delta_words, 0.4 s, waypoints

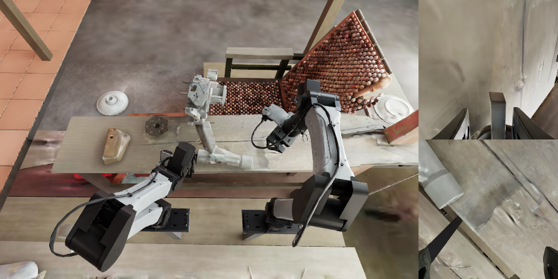R 240 663 368, -20 97 16, 65 1 76, 88. L -66 813 363, 18 73 66, 9 -68 73, 35. Camera 845, 1 88 48, 100 -1 0

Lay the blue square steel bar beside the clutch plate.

R right 0 tipaway 0 open 1 L right 2 up 4 away 3 tipaway 2 tipright 1 close 1
